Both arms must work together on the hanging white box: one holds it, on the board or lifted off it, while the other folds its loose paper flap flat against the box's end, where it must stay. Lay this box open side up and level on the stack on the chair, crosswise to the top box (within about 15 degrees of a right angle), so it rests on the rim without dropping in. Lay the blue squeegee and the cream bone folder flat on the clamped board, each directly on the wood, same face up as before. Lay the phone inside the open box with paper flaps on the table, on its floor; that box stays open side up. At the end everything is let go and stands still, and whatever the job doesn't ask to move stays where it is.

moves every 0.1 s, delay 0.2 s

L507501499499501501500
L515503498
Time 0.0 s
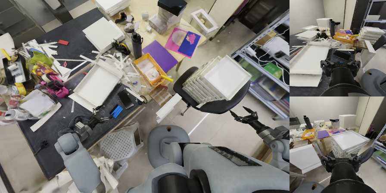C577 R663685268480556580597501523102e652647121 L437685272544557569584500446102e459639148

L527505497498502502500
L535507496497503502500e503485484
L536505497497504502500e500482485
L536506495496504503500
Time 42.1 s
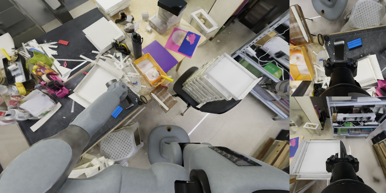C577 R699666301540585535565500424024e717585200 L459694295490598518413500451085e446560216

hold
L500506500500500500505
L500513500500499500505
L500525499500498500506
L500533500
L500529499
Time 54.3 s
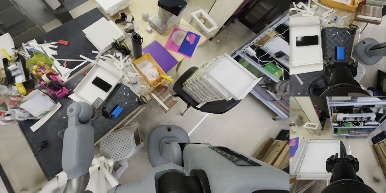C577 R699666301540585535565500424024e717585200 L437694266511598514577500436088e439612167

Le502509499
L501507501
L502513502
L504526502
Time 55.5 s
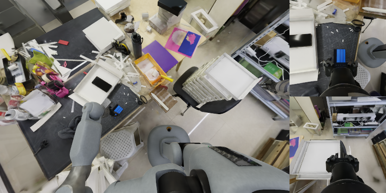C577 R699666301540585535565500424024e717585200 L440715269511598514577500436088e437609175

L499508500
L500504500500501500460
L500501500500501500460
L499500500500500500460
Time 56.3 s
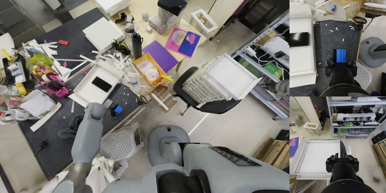C577 R699666301540585535565500424024e717585200 L440719269511598513577500436070e436608177

L500492500
L501480500e500494494
L501471499e501493491
L501473501
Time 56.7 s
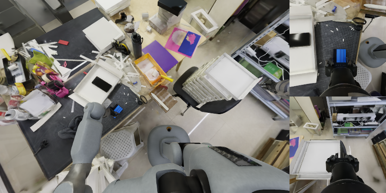C577 R699666301540585535565500424024e717585200 L440715269511599513577500436070e436608176

L501480501
L501490500
L501496500
L501500498
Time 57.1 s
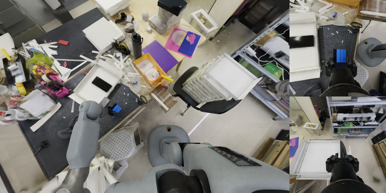C577 R699666301540585535565500424024e717585200 L440706270511598514577500436070e437607174

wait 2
L507500501500503500490
L513500502500506500490
L525500505500511499490
L534500506500515499490
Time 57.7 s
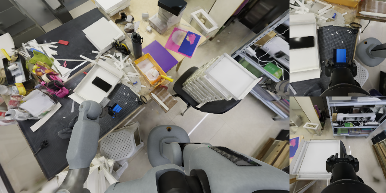C577 R699666301540585535565500424024e717585200 L442706270511598513574501433070e436606175

L525500504500511500490
L525500504499512500490
L531501506499515500490
L529500506500513500490
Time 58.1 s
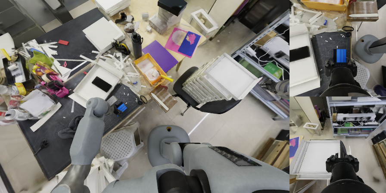C577 R699666301540585535565500424024e717585200 L452706272514598511562500421070e435604179

L528501504500512500490
L532501505500515500490
L528500506500513500490
L527501505499513500490
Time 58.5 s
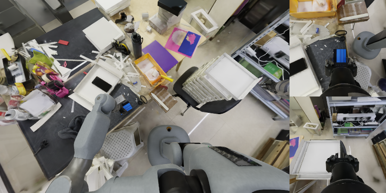C577 R699666301540585535565500424024e717585200 L465705275516598508545500411070e435602186

L532501505499515500490
L529500505500512500490
L528500504500512500490
L532501505500515500490
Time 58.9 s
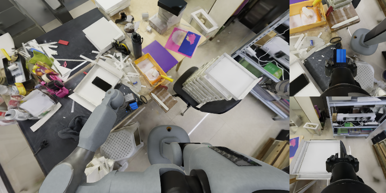C577 R699666301540585535565500424024e717585200 L476705278517598505528501404070e434598196

L528500504500513500490
L527501503499513500490
L532501505499515500490
L528500505500512499490
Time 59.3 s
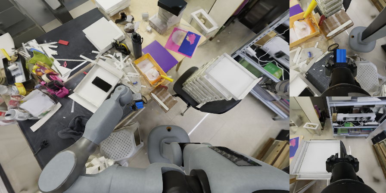C577 R699666301540585535565500424024e717585200 L487705280517598502510500400070e435595206

L527500504499512499490
L531500506499515500490
L526500506500513500490
L525500506500512500490
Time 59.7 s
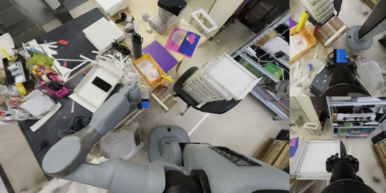C577 R699666301540585535565500424024e717585200 L500705282518598498489500401070e438591218

L531500507500514500490
L528499508500512500490
L526500506500512500490
L530500508500514500490e516500530
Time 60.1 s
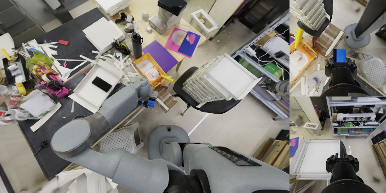C577 R699666301540585535565500424024e717585200 L512704284517598495471500404070e444588231

L526499507500512500490e514501525
L525500507500512500490
L529500508500514500490
L526499508500512500490
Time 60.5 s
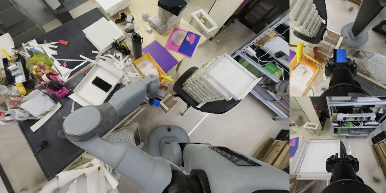C577 R699666301540585535565500424024e717585200 L522705286516598492454500411070e450587242

L525500508500512500490
L530500508500514500490
L526499507501512500490
L522502508501510500490
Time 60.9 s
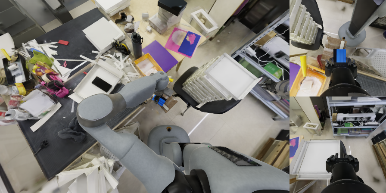C577 R699666301540585535565500424024e717585200 L535704289514598488437500422070e459587252

L523505507500510500490
L524505507500510500490
L512503505500505500490
L507507503500502500490
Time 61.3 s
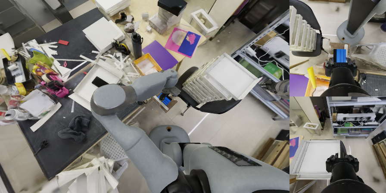C577 R699666301540585535565500424024e717585200 L545705291512598487426500432070e467587260

L506510503500502500490
L507511502
L504508503
L503507502500501501490
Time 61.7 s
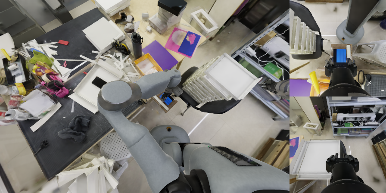C577 R699666301540585535565500424024e717585200 L547708292512598487424500434070e471588263

L503506502e509497506
L502504501
L500504501
L500505502
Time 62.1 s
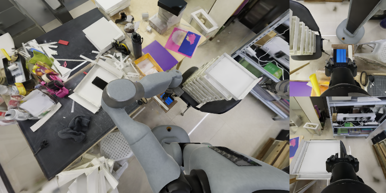C577 R699666301540585535565500424024e717585200 L549711292511598486424500435070e473589265

L500507500
L499505500
L500502500
hold
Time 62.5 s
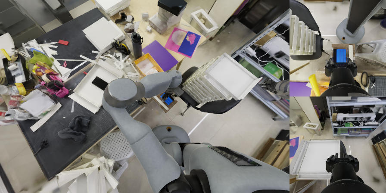C577 R699666301540585535565500424024e717585200 L549712292511598487424500435070e474589265

hold
L499501500500500500514
L499501500500500500512
L499501500500500500511
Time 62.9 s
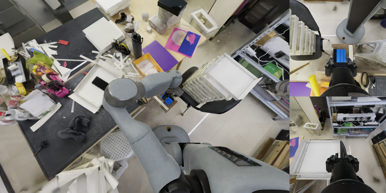C577 R699666301540585535565500424024e717585200 L549712292511598487424500435070e474589265

hold
hold
hold
hold
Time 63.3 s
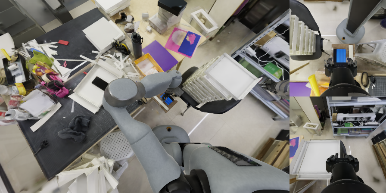C577 R699666301540585535565500424024e717585200 L549713292511598487424500435081e474588265

L500497500
L500493500
L500480500
L502468500
L503460502
L503458501
L503468500
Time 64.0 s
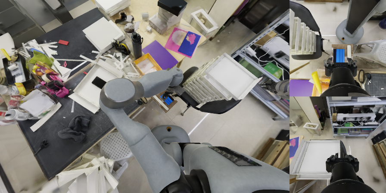C577 R699666301540585535565500424024e717585200 L548702292511598486424499435081e472584263

L503478500
L501490499
L502495501
L502498499
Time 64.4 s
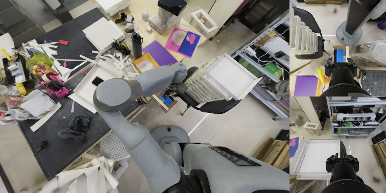C577 R699666301540585535565500424024e717585200 L549693292511598487424500435081e470580261

L501498499
L501498499
L501498500
L502498500
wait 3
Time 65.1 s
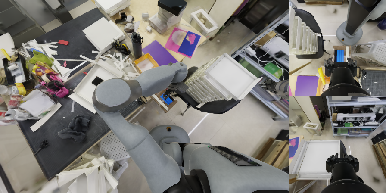C577 R699666301540585535565500424024e717585200 L549693292511598487424500435081e470580261

hold
hold
hold
hold
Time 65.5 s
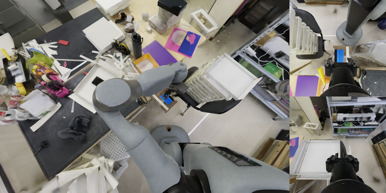C577 R699666301540585535565500424024e717585200 L549693292511598487424500435081e470580261

hold
hold
hold
hold
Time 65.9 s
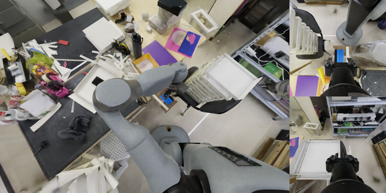C577 R699666301540585535565500424024e717585200 L549693292511598487424500435081e470580261

hold
hold
hold
hold
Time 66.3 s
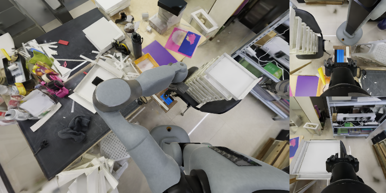C577 R699666301540585535565500424024e717585200 L549693292511598487424500435081e470580261

done
